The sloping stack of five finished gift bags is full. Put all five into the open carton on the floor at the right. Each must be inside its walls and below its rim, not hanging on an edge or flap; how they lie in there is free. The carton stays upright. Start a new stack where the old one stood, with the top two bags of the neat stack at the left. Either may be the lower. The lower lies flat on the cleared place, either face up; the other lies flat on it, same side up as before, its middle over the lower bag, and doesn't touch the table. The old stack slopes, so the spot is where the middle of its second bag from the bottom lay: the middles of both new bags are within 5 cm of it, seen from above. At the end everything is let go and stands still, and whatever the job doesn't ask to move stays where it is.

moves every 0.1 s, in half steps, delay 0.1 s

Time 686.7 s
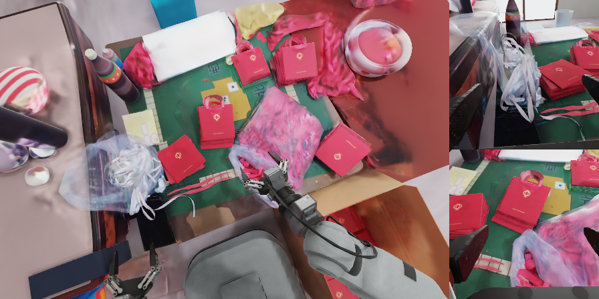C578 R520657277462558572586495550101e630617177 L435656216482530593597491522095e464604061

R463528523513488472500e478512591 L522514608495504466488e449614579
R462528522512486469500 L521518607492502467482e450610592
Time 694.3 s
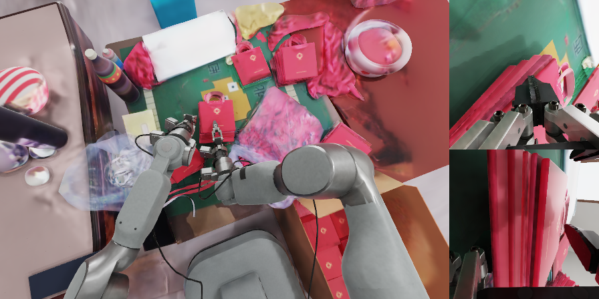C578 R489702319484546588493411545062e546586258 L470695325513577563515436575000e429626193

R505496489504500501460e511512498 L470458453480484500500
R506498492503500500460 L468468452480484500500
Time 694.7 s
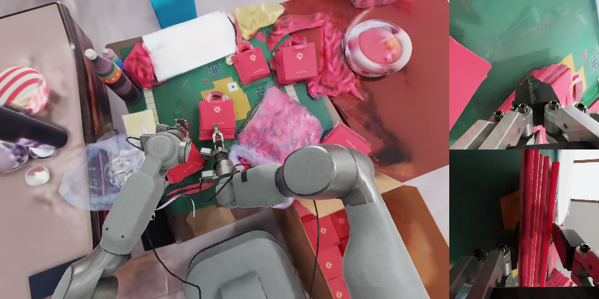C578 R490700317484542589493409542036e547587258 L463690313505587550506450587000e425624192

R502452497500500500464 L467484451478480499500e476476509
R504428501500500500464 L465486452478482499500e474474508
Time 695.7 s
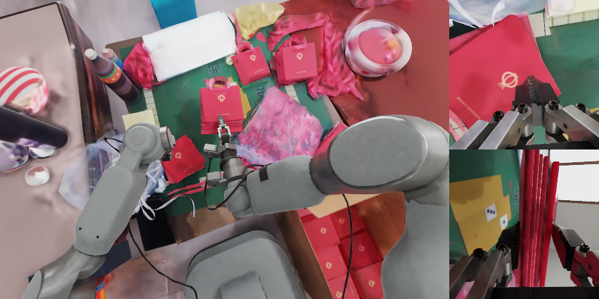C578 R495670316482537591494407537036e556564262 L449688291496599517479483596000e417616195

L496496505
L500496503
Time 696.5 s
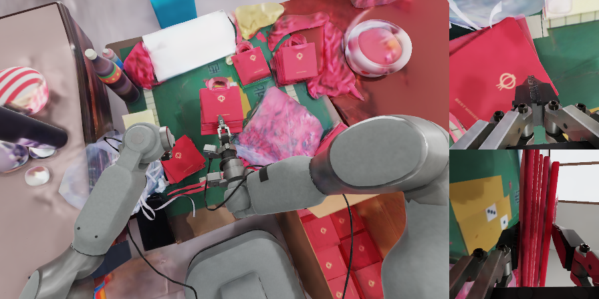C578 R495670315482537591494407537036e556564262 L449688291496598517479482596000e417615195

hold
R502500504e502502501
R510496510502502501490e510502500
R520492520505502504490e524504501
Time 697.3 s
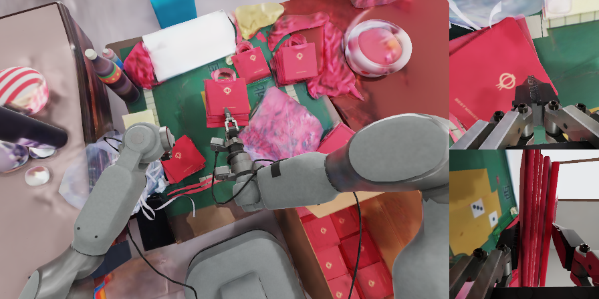C578 R502665323480529594501405530036e566565262 L449688291496598517479482596000e416615195

R587476551515504511490e584510487
R601474549515504511490e592512483
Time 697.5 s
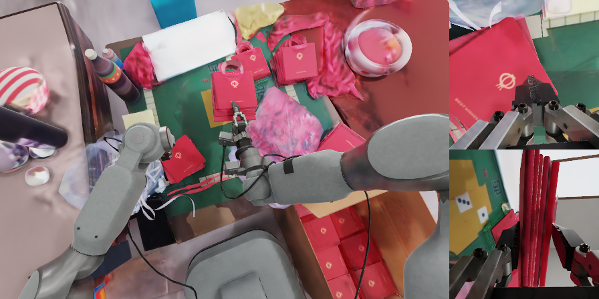C578 R508663327480525595504404526036e572565261 L449688291496598517479482596000e416615195

R614474544516504509490e601512475
R626472538517504507490e605512465
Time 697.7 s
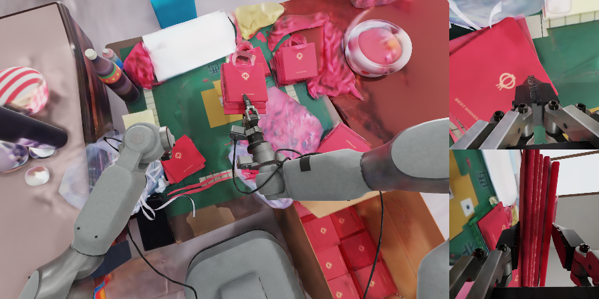C578 R517659332479518596508402520036e582566259 L449688291496598517479482596000e416615195

R638472529517504507490e608512458
R647470519518502506490e611510447
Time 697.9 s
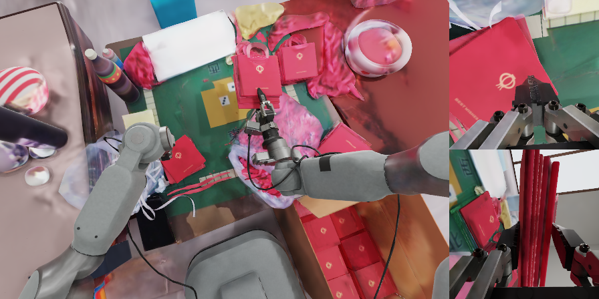C578 R529655335479511597512402514036e593567255 L449688291496598517479482596000e416615195

R655472505519500504490e612510436
R663474488519500501490e610508424
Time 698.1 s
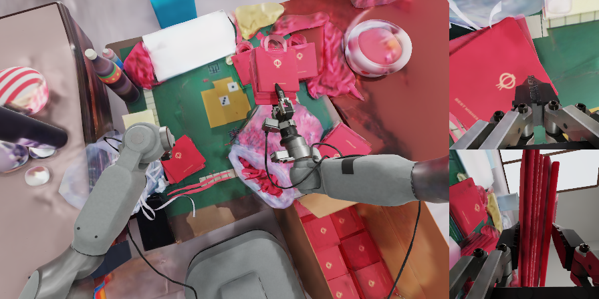C578 R543651337478504598514401507036e604568249 L449688291496598517479482596000e416615195

R665478472517500497490e608504413
R665482455514500495490e604500403
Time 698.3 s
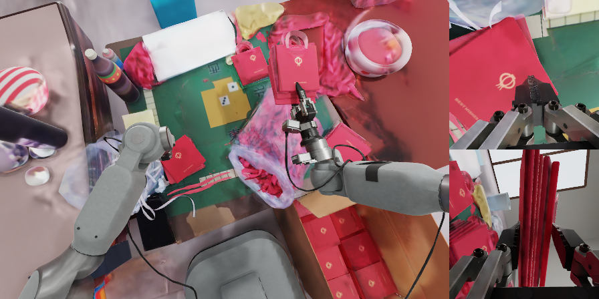C578 R559648335477497597515401500036e615568242 L449688291496598517479482596000e416615195

R662486438512498494490e595496394
R658492420509496492490e587492385
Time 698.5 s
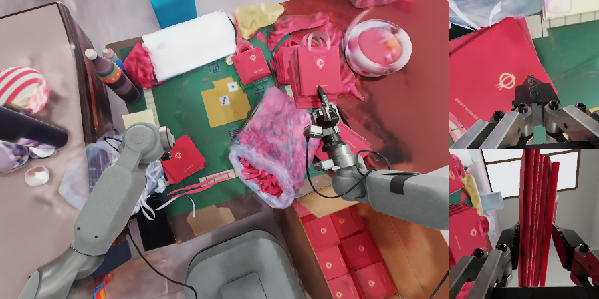C578 R574645330475492597513401495036e625568231 L449688291496598517479482596000e416615195

R654500405505496489490e578490376
R646504389502496487490e569486369
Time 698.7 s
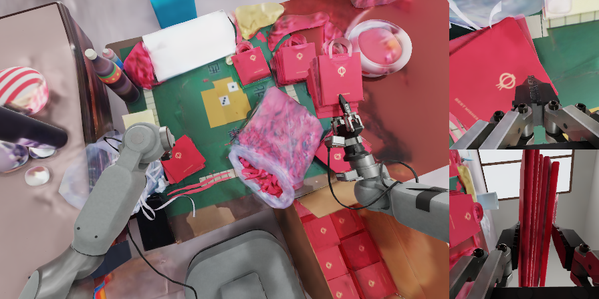C578 R592644318472489595510401492036e636567216 L449688291496598517479482596000e416615195

R636508376499494487490e557482365
R627512365495494486490e544478366
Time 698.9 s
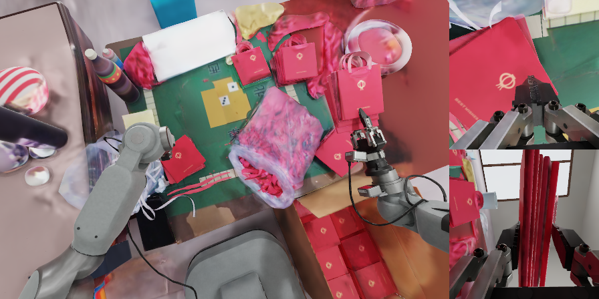C578 R602644309469490595507401491036e641566206 L449688291496598517479482596000e416615195

R614516355493496485490e532478362
R602520347489496485490e521476364
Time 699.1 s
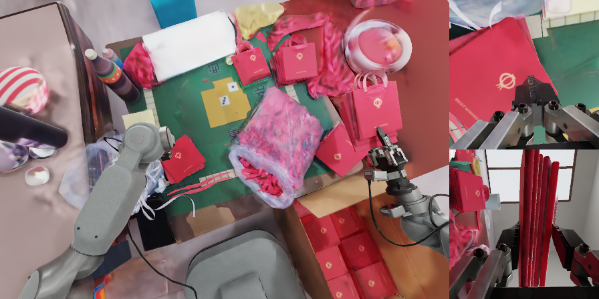C578 R613645295465493594502400493036e645564193 L449688291496598517479482596000e416615195

R588526339485496487490e508474367
R579528335484496488490e497474372
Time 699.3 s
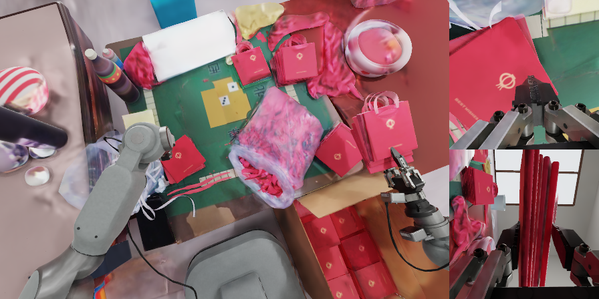C578 R622647279463498593498400497036e646562179 L449688291496598517479482596000e416615195

R566528335481498489490e488474377
R558528337481498489490e481472384
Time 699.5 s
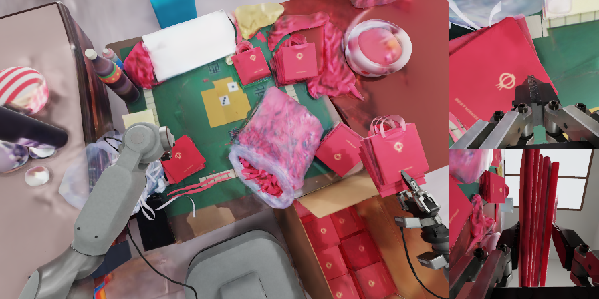C578 R628650262461505592494400503036e646559166 L449688291496598517479482596000e416615195

R544526339480498490490e474474394
R536526346479500492490e469474400
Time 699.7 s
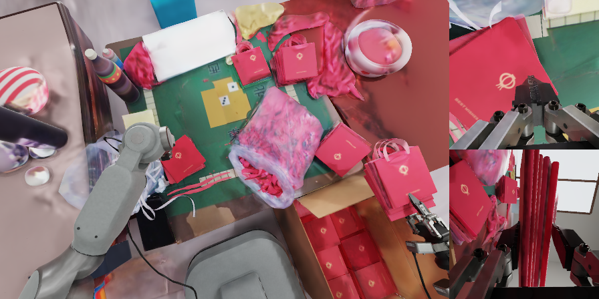C578 R632653245459513590490401509036e644556154 L449688291496598517479482596000e416615195

R527524351478502493490e465474410
R521522364479502495490e464476421
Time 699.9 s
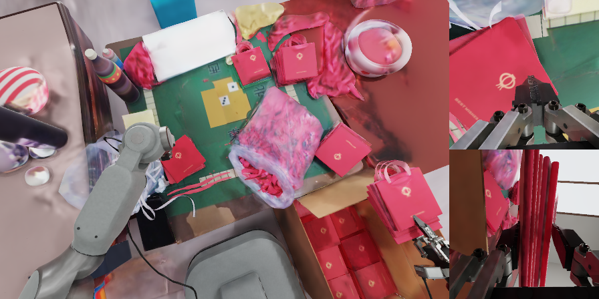C578 R635655230459520589488402517036e641554145 L449688291496598517479482596000e416615195

R514520376481502496490e465480432
R509516390484502495490e467484444
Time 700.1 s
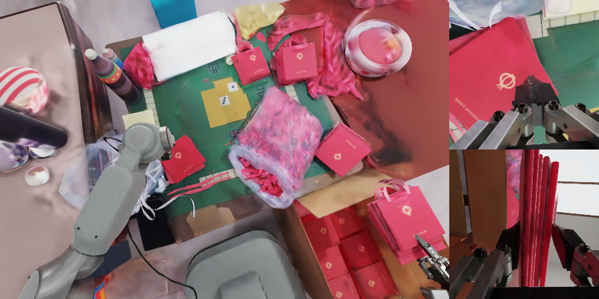C578 R636658214459529587486404525036e636551135 L449688291496598517479482596000e416615195

R504512406487502498490e470484453
R503508425488502499490e476488465
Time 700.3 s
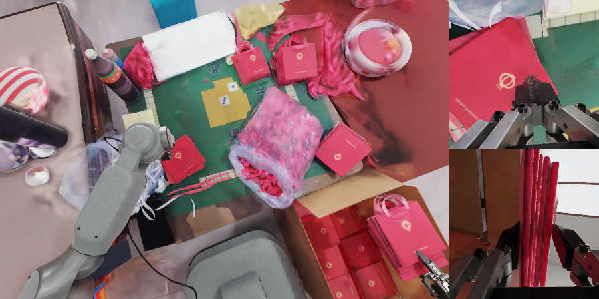C578 R636659206460532586485405529036e634550131 L449688291496598517479482596000e416615195

R505506446491502498490e482490474
R504504468494500498490e489492485
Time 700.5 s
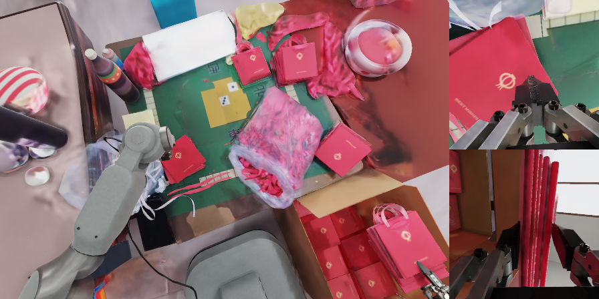C578 R636660200460535585486406532036e632550128 L449688291496598517479482596000e416615195

R503502485e495496494
R504500495
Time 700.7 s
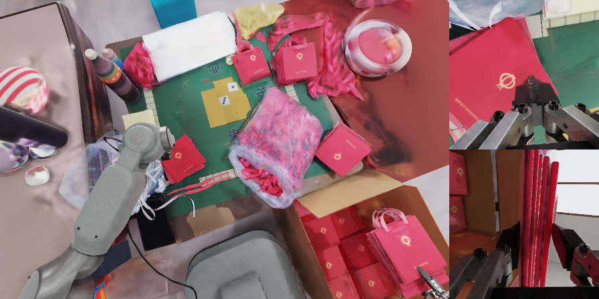C578 R636661197460536584485407533036e631549127 L449688291496598517479482596000e416615195

R505500496
R505500496
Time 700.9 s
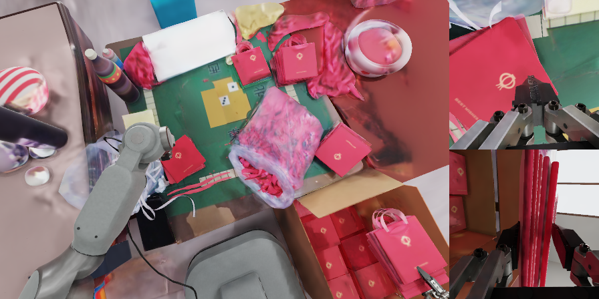C578 R636661197460537584485407533036e631549127 L449688291496598517479482596000e416615195

R505500496
R502500497
hold
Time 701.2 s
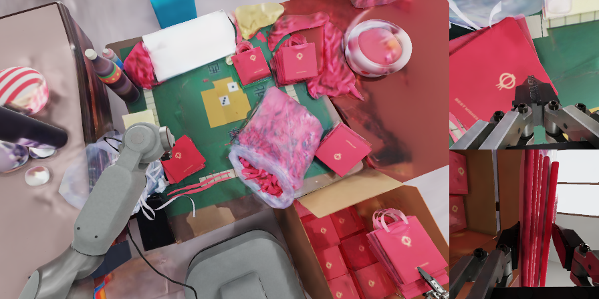C578 R636661197460537584485407534036e631549127 L449688291496598517479482596000e416615195

hold
hold
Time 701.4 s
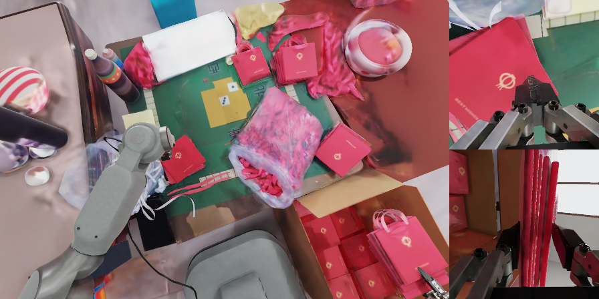C578 R636661197460537584485407534036e631549126 L449688291496598517479482596000e416615195

hold
R503542492492508497490 L500508500
R506586485485514494490 L500514500502500501500
R500604483484518495490 L500520497
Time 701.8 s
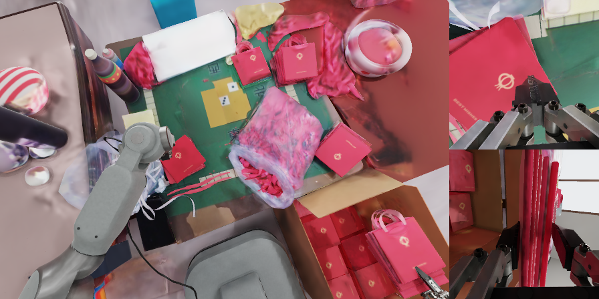C578 R637667195464542583484409539036e630551126 L449688292496598518479481596000e417615195

R501604486484518495490 L501522496
R501606486484518495490 L500520497500502500500e491494498
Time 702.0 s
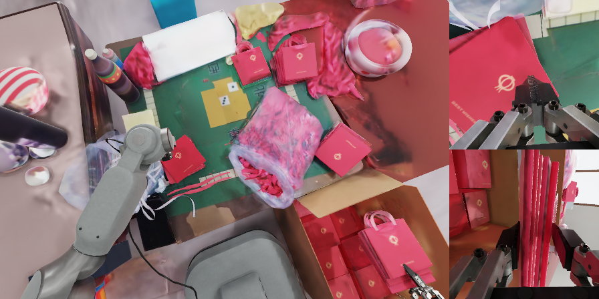C578 R638677193470548583485412545036e630555124 L449690291495598518479481596000e417616195

R502606491485518497490 L502520497e490492500
R499606494490518497490 L494516498
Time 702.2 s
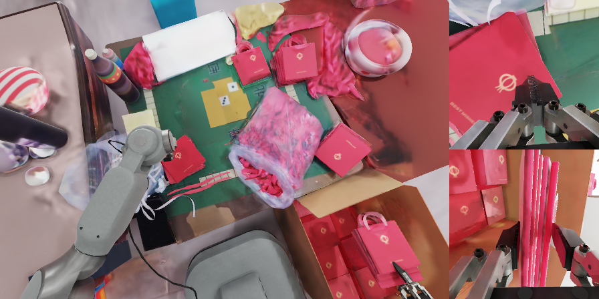C578 R639688191477554581486416552036e629560122 L450692291496598519480481596000e416616195

R500606497491518498490 L497516498
R500608497491520498490 L500516497
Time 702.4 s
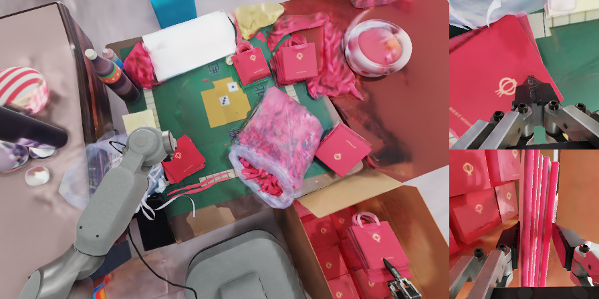C578 R639699190482557580489418556036e628567120 L449693291496598519480481596000e416615195

R500608500491520498490 L502518497
R498608499493520500490 L504516498
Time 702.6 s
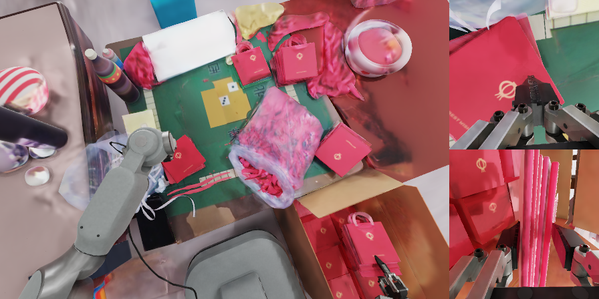C578 R639710190489560579492420560036e626575119 L448694291495598519480481596000e416615194

R500608500493520500490 L504516498e496496499
R500588500496512499490 L502516497e496496499
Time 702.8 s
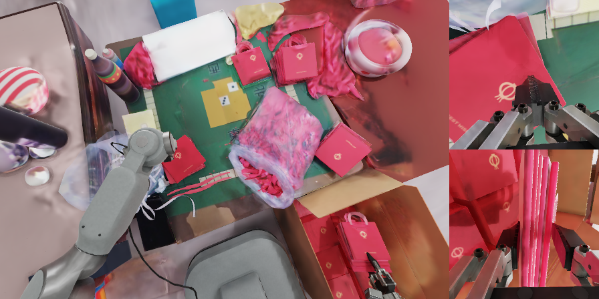C578 R640721189494563578496422563036e624584118 L449695291496598519480481596000e416616194

R499566504 L496514499
R502534504 L496508499
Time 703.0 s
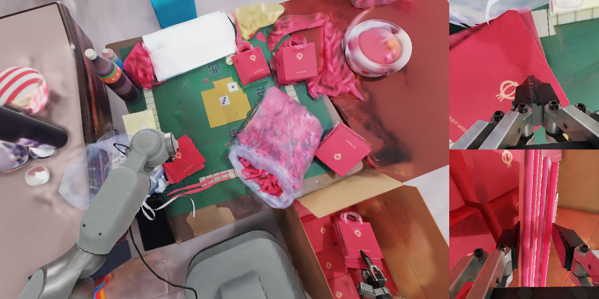C578 R640730189497564577498423564036e621592119 L449697291496598519480481596000e416615195

R499514502 L500506497
L502504497
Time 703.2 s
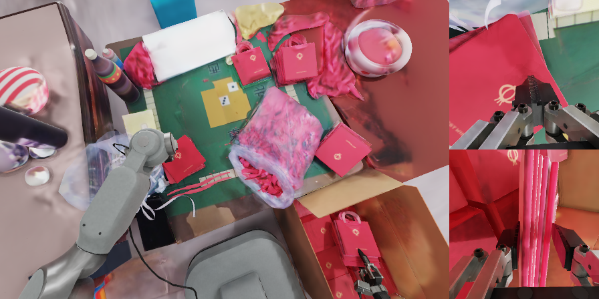C578 R640732189497564577498423564036e621594120 L449697291496598519480481596000e416615195

R498502503 L502504497
R496500505 L502504497
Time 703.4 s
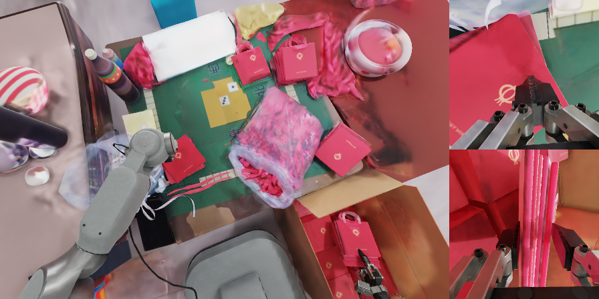C578 R640732189497564577498423564036e621594120 L449697291496598519480481596000e416615195

R496500505 L501502498
R498500503
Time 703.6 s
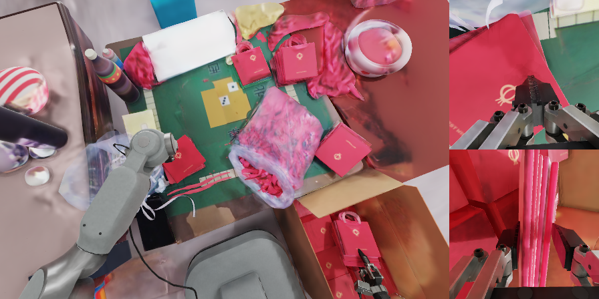C578 R640732189497564577498423564036e621594120 L449697291496598519480481596000e416615195

hold
hold
hold
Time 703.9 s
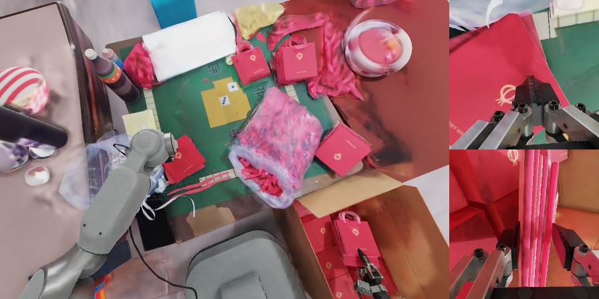C578 R640732189497564577498423564036e621594120 L449697291496598518480481596000e416615195

hold
R500506500 L500506500
R500512500 L500510500
R500514500 L500512500
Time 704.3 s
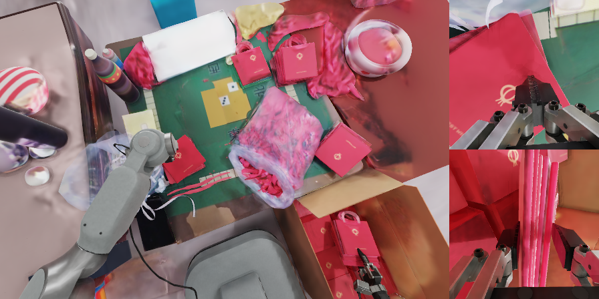C578 R639733190497564577498423564036e621595120 L449698291496598518480481596000e417616195

R501514498 L500512500
R502514497 L500512500
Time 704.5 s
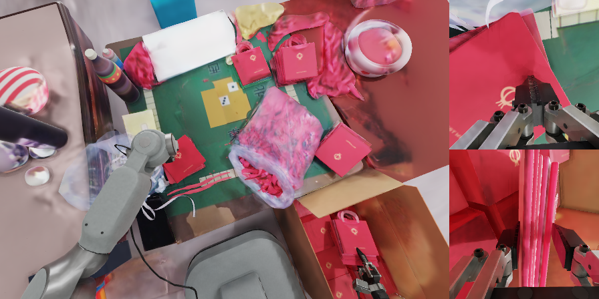C578 R639734190497564577498423564036e621596120 L449699291496598518480481596000e417616195

R500500500 L500500500
R500500500 L500500500
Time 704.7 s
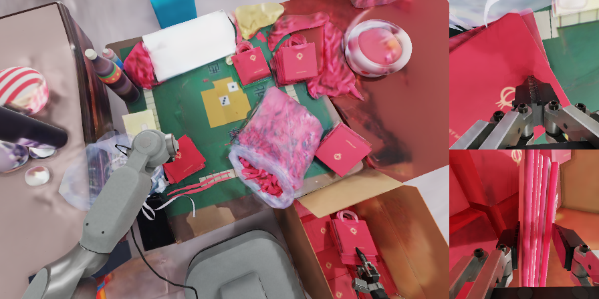C578 R639735190497564577498423564036e620597121 L449699291496598519480481596000e417616195

hold
R504502498
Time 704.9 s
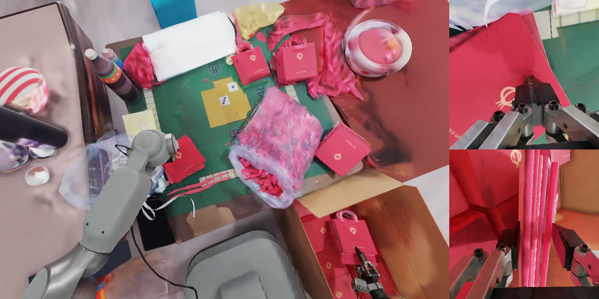C578 R639735190497564577498423564036e620597121 L449699291496598518480481596000e417616195

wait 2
R502512497 L500492500
R501524498 L500484500
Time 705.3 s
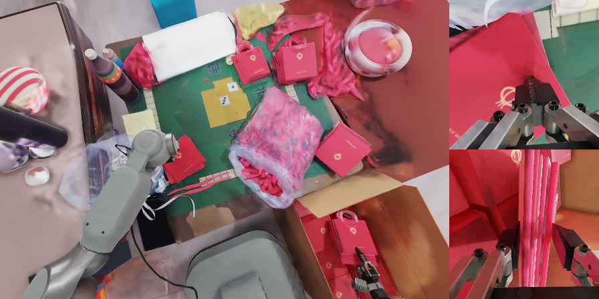C578 R639735190497564577498423564036e620598121 L449699291496598518480481596000e417616195

R500528493500500500514 L491488518
R501526488 L479494539
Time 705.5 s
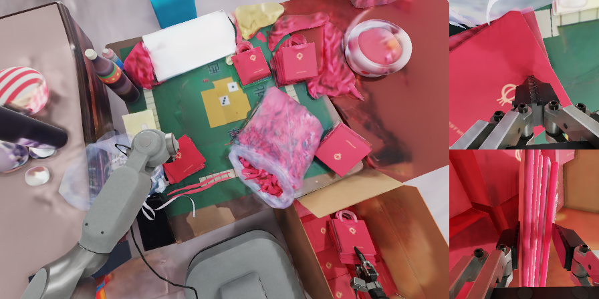C578 R639738190497563577498422563036e619601122 L449698292496598518480482596000e418615196

R501526478497500500523 L473498550
R500524473497500500514 L473498550
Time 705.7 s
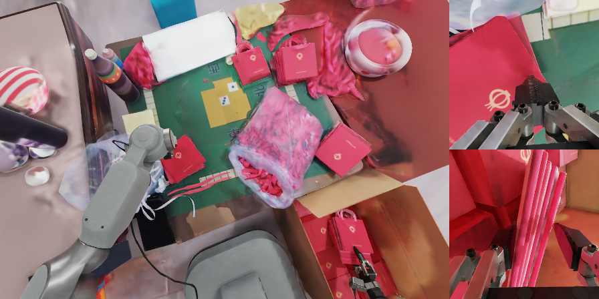C578 R640740189497563577498423563048e619603122 L447698295496598518481481596000e419614198

R500526466493500500523 L482516531
R501528461487500501517 L491532513
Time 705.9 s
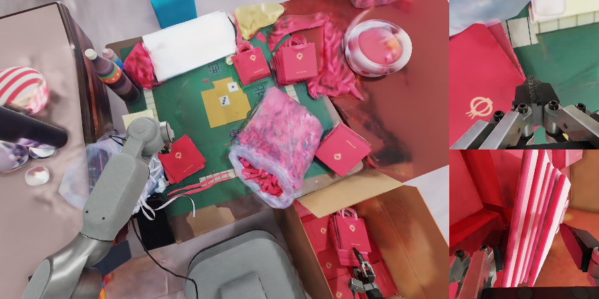C578 R640743185497565576498424565062e618604123 L445699301496598519480481596000e422613200

R500520456484500501517e491492486 L498530499
R501512448483500500509e493482480 L501516498
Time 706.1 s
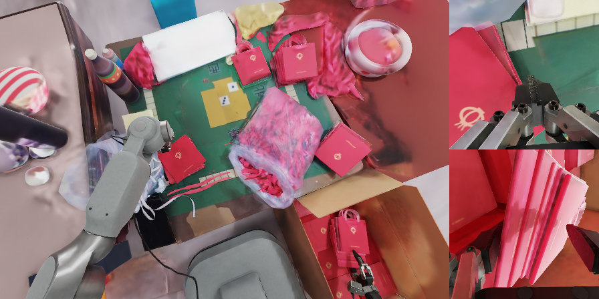C578 R639745182497568573498427568072e617604122 L444702301495598518480481596000e423614201

R507486440484502498505 L503502500
R507466440484500498500 L505498496
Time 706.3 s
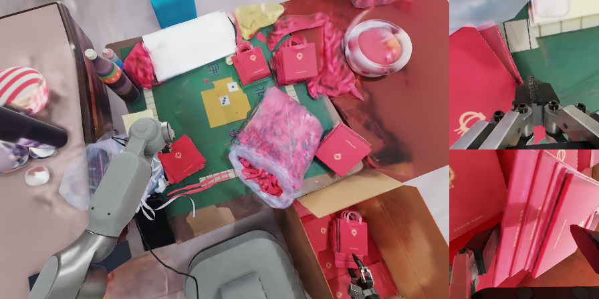C578 R640746177497572569499431572078e617602120 L444703300495598518480481596000e423614201

R505426459488500499500 L508496486
R505394484 L508496479
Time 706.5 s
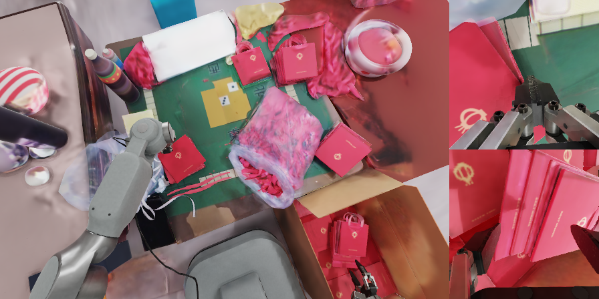C578 R640741171498576565499435576079e618595117 L445703300496598518480481596000e423615200

R504378505502496501500 L511496475
R501378513504494501500 L512496474
